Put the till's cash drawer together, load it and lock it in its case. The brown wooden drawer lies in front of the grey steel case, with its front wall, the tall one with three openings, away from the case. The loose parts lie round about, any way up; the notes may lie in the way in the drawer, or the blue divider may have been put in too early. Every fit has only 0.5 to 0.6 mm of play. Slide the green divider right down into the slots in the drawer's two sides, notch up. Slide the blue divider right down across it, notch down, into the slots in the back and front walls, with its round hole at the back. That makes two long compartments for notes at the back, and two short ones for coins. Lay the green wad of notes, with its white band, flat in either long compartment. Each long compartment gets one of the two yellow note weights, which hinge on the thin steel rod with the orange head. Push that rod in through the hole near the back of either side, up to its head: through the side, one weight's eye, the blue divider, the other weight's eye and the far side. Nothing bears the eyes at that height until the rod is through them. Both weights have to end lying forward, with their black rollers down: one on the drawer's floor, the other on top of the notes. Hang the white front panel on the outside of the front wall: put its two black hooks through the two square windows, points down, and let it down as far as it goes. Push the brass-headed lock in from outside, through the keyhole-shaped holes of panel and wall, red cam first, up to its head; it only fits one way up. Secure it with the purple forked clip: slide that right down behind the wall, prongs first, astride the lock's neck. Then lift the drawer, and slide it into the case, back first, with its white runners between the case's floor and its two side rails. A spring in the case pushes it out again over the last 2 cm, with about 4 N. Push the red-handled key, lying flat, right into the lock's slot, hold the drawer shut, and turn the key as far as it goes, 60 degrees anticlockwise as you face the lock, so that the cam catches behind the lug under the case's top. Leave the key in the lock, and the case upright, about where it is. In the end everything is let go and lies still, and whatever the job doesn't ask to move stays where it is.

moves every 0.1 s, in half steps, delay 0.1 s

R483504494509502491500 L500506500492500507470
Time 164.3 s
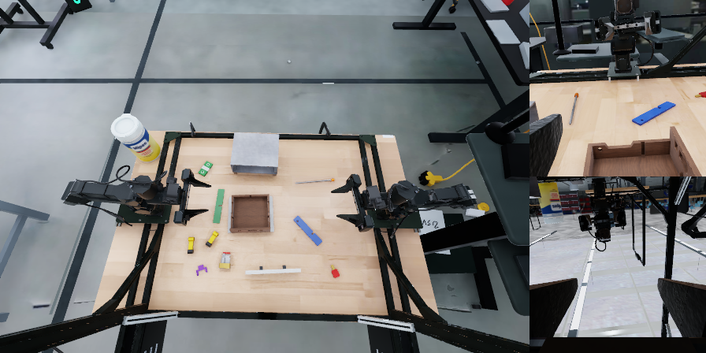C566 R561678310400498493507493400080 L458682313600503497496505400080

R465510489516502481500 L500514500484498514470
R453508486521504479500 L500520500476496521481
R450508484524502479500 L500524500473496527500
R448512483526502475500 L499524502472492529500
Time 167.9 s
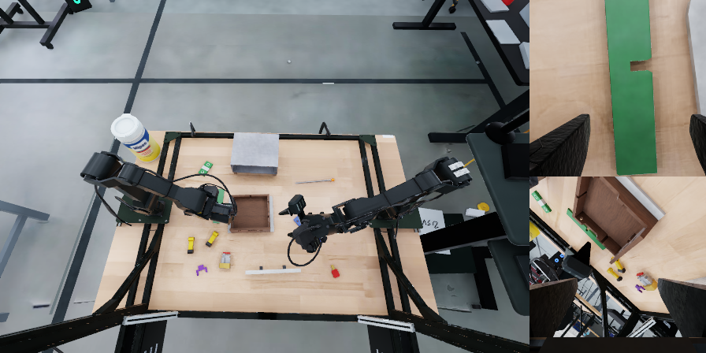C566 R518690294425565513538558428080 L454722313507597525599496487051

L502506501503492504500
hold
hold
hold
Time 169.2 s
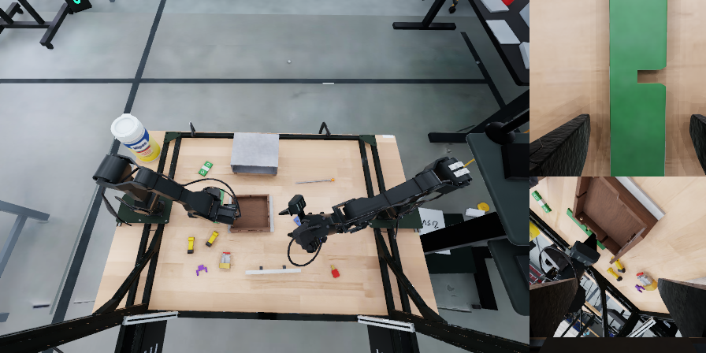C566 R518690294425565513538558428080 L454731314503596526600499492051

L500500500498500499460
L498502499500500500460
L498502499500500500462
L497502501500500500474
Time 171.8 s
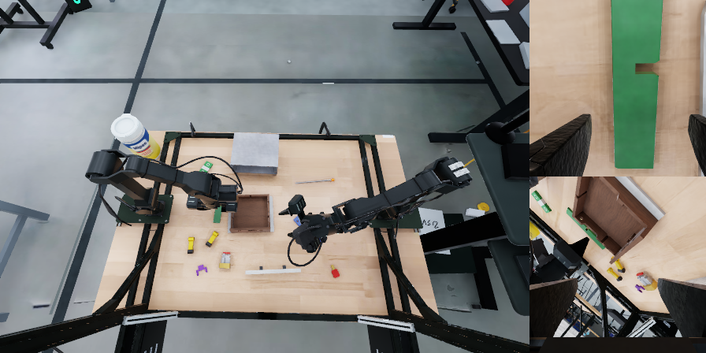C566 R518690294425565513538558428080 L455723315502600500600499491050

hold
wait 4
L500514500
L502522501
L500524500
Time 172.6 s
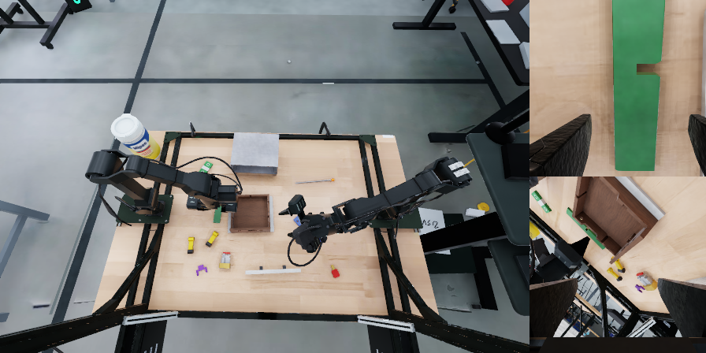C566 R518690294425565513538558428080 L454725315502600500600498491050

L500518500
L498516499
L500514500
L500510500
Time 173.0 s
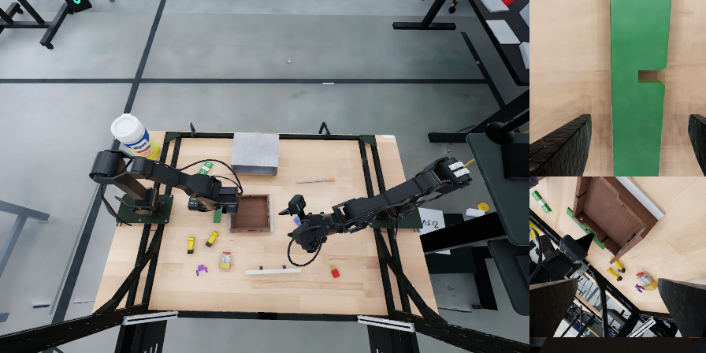C566 R518690294425565513538558428080 L454728315502600500600498491050

L500508500
L500508500
L498512499
L500512500
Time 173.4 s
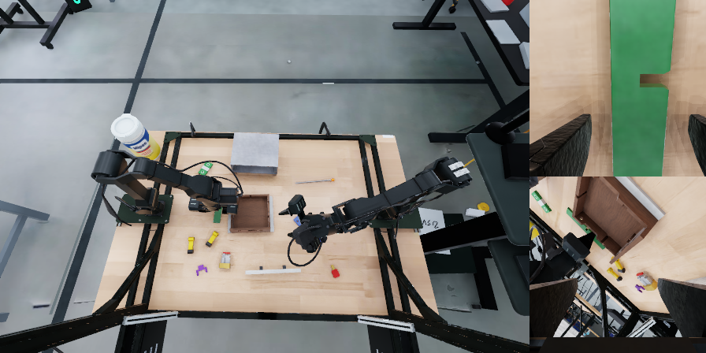C566 R518690294425565513538558428080 L454730315502600500600498491050

L500506500
hold
hold
L499502502501500503460
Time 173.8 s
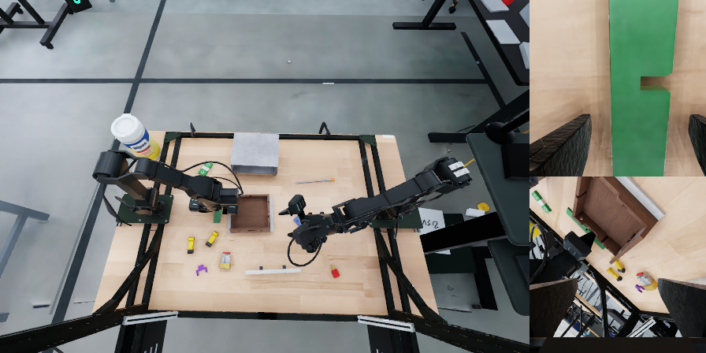C566 R518690294425565513538558428080 L455731315502600500600498491050

L500502500501500503460
L500502500500500500462
L502502501501500498474
L500502500500500500474
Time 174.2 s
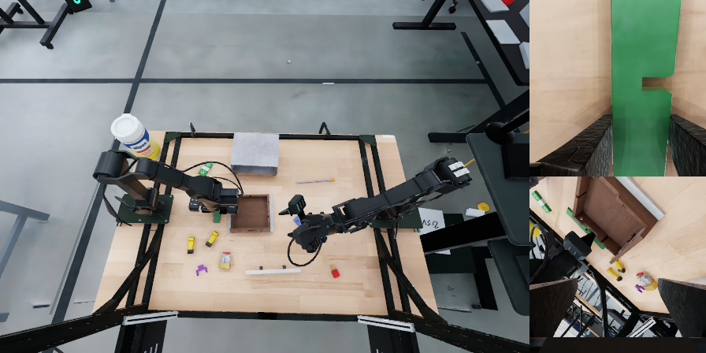C566 R518690294425565513538558428080 L454731315501600501600499491027

L500502500499500502474
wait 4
L500484500
L500466500
L500458500
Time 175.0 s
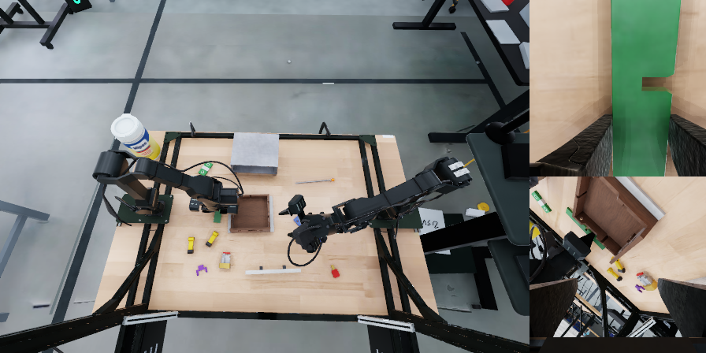C566 R518690294425565513538558428080 L455729315502600500600498492027

L498460499
L500478500
L500492500
hold
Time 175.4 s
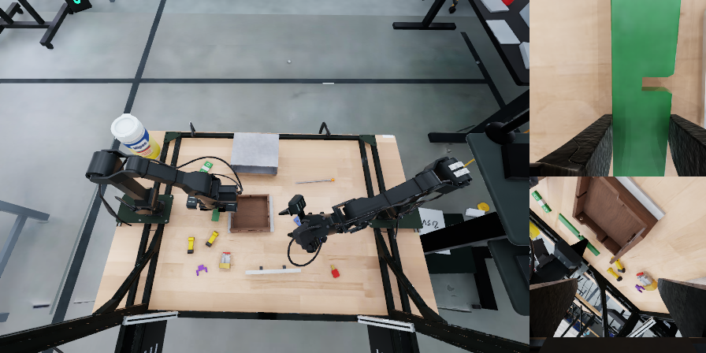C566 R518690294425565513538558428080 L454723315501600500600499491027

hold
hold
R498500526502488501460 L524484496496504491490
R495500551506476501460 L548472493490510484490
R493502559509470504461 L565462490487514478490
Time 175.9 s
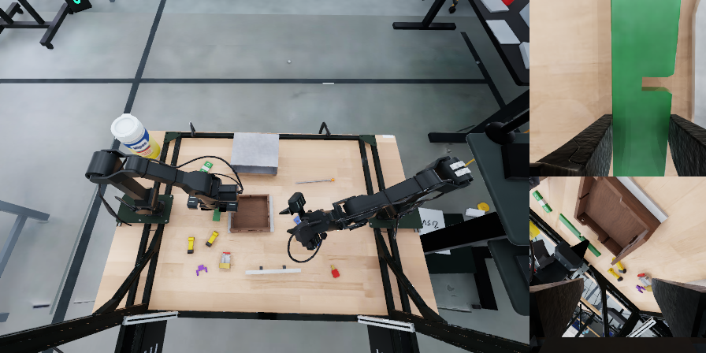C566 R518690298424565510541559430058 L457722314505600499599495490027

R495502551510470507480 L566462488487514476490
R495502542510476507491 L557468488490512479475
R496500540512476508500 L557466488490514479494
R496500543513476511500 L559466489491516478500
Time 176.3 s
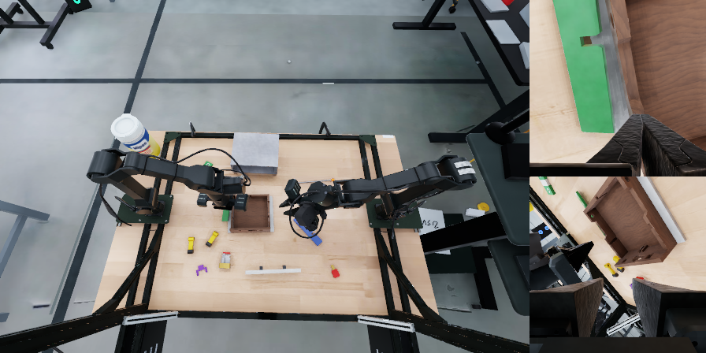C566 R517691307421561499550565443028 L470715312519598489596479482000

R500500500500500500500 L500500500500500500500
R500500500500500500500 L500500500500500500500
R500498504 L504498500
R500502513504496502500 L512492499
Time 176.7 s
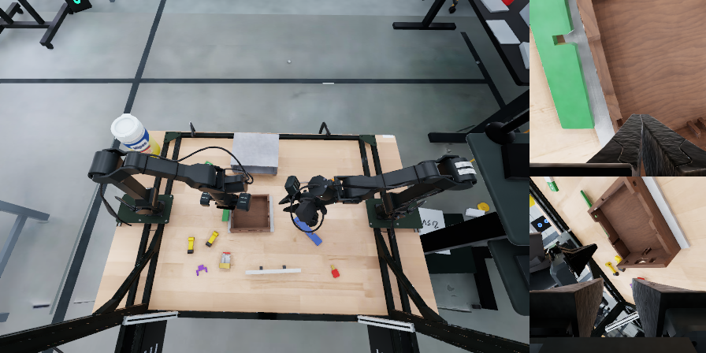C566 R517691310420559497552567447028 L473713311523596487595474480000

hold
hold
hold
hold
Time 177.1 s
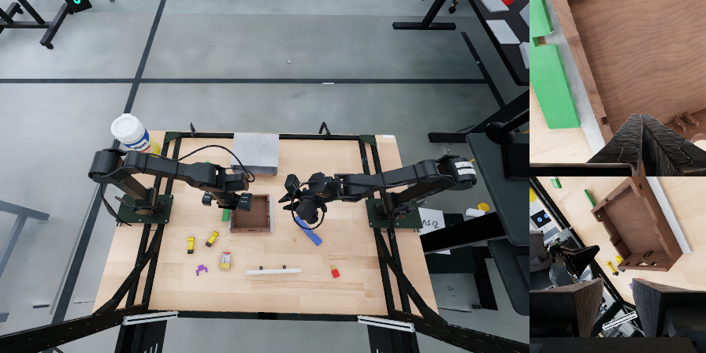C566 R517691311419559497552568448028 L475712311525596485594472479000

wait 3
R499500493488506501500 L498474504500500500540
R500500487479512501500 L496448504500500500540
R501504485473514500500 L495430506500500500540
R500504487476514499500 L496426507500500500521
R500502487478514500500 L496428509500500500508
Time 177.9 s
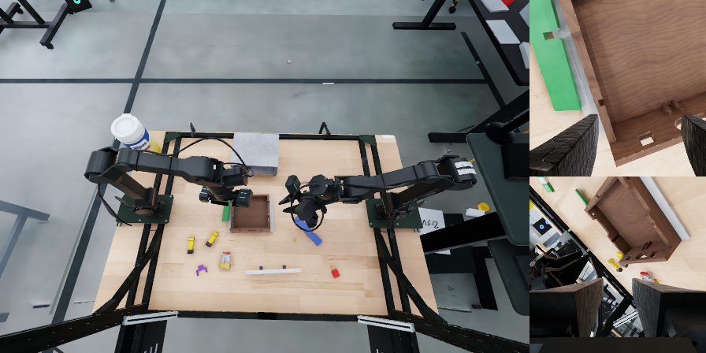C566 R517691309419558495547560436028 L474702312524596486594473479045

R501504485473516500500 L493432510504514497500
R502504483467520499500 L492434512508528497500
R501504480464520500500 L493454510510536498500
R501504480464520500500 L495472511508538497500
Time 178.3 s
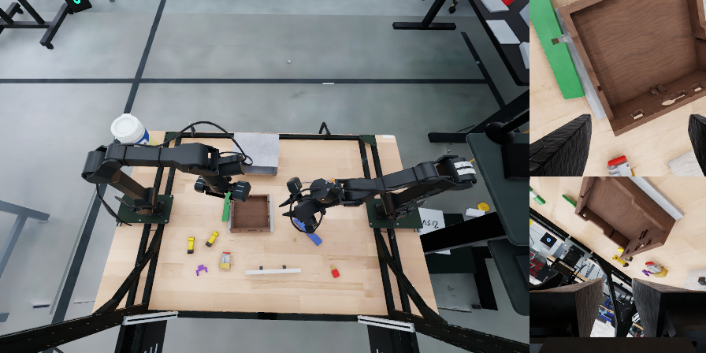C566 R517691306418557493537543417028 L473687315524596486589473464050

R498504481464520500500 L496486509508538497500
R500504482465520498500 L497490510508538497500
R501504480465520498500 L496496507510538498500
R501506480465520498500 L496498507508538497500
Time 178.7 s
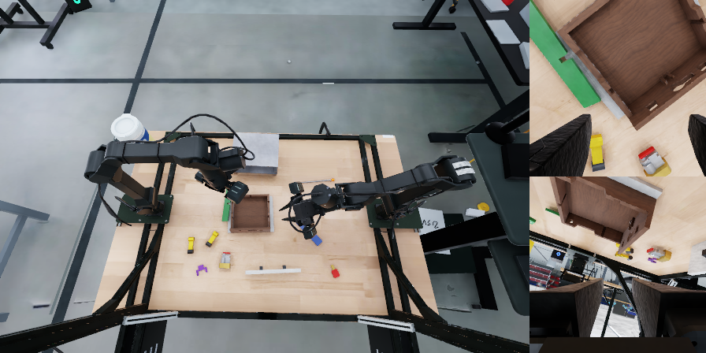C566 R517692303417556491526524406028 L472686316522596485578473443050

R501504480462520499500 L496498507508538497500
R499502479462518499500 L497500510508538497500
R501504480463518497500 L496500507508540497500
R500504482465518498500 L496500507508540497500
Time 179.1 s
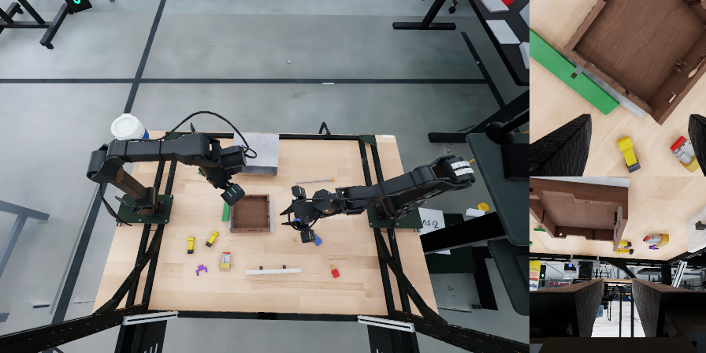C566 R517693299416554489513499401028 L472685318519597484560476423050

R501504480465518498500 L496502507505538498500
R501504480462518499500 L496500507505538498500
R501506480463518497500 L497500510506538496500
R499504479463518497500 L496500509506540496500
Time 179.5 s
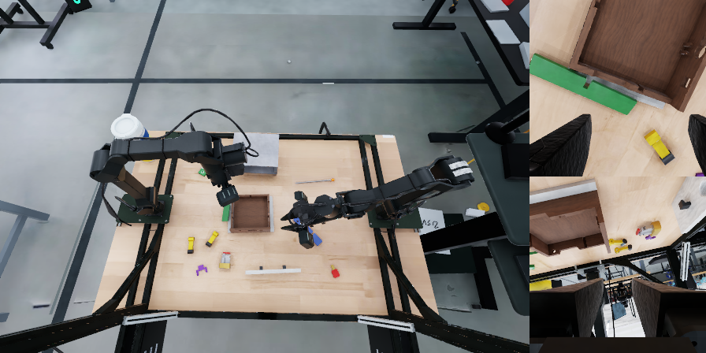C566 R517694296416552487500475403028 L471686320517597483536478409050

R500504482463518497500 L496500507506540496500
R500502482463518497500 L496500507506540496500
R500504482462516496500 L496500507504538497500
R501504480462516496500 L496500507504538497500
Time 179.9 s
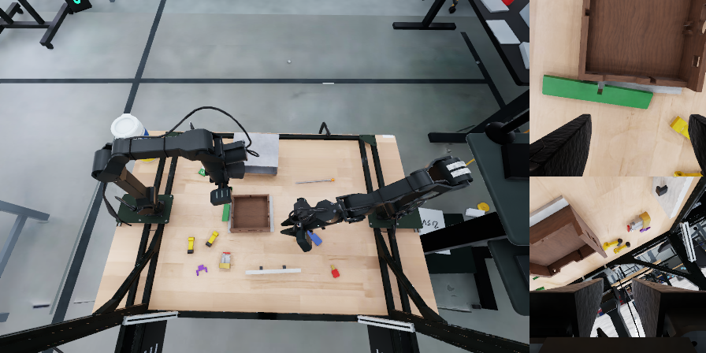C566 R518696292415550485487451414028 L470686321514597483509481402050

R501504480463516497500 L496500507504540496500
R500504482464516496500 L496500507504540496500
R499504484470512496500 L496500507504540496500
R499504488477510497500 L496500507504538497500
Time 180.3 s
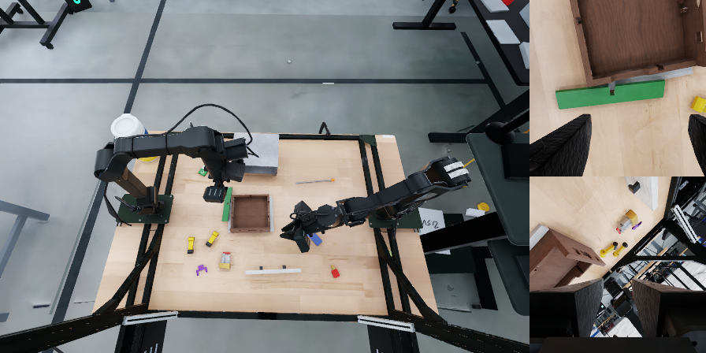C566 R518697288414548482476432431028 L470686323512597481482483403050

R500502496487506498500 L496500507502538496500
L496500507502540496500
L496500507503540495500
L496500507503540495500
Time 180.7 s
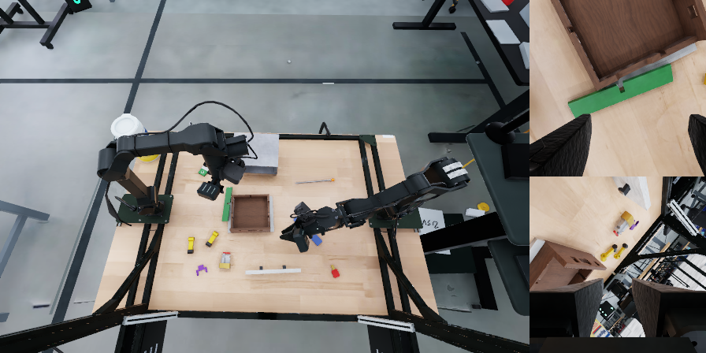C566 R518697287414547481473427437028 L469686324509597480456486411050

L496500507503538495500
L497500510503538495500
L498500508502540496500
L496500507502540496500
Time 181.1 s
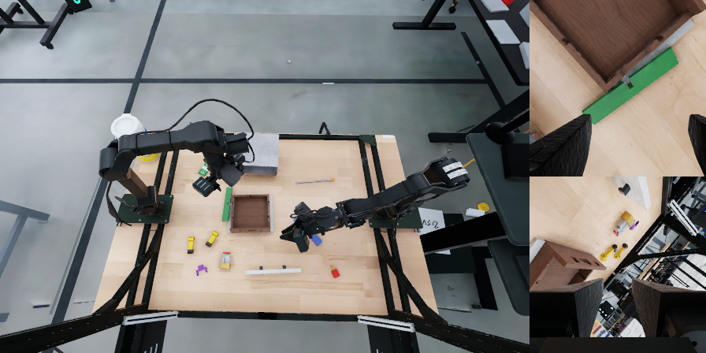C566 R518697287414547481473427437028 L469686326507597479434489426050

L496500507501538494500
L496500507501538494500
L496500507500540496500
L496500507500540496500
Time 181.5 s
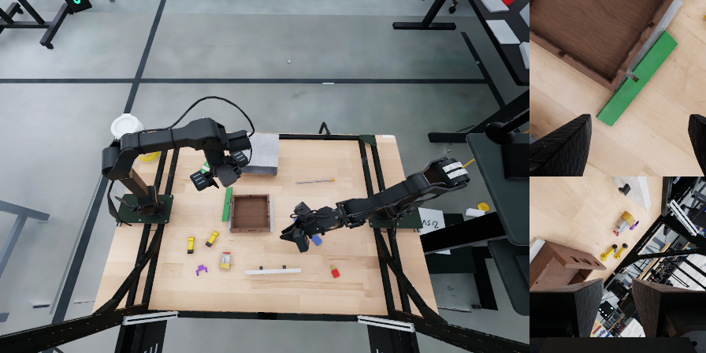C566 R518697287414547481473427437028 L468686327505597477416492447050

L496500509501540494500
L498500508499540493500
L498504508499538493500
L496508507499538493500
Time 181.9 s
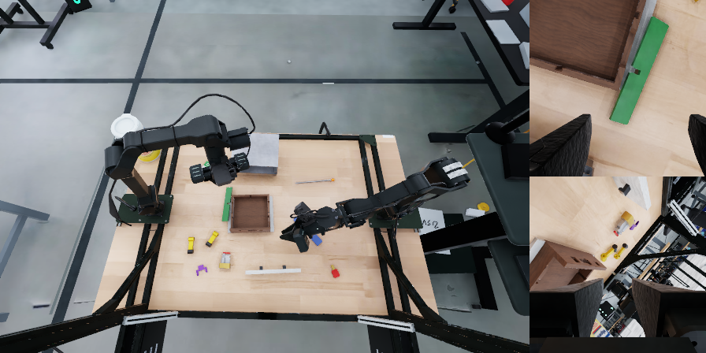C566 R518697287414547481473427437028 L467686329503597476404496472050

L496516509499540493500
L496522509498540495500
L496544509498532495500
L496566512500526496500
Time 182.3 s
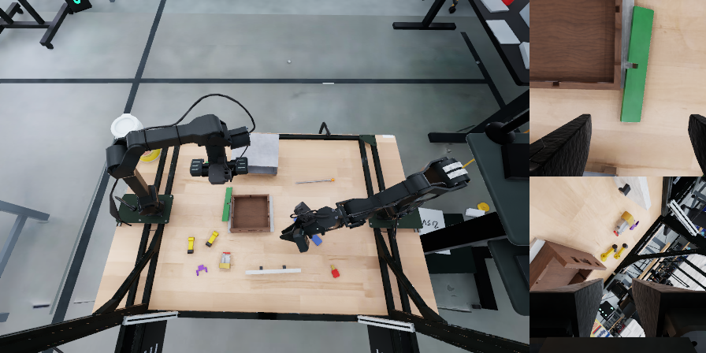C566 R518697287414547481473427437028 L466689330500597474400499499050

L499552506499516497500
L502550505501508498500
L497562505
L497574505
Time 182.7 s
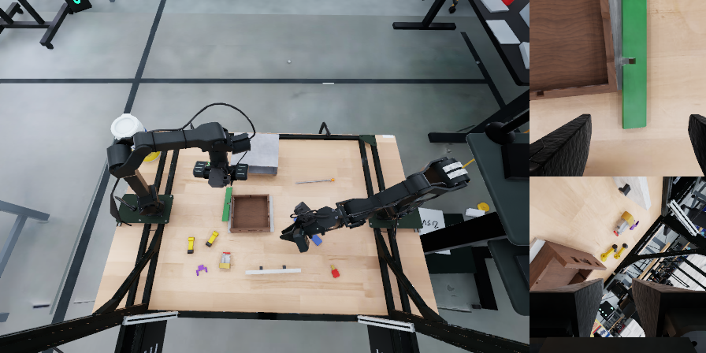C566 R518697287414547481473427437028 L465701331499596474400501508050

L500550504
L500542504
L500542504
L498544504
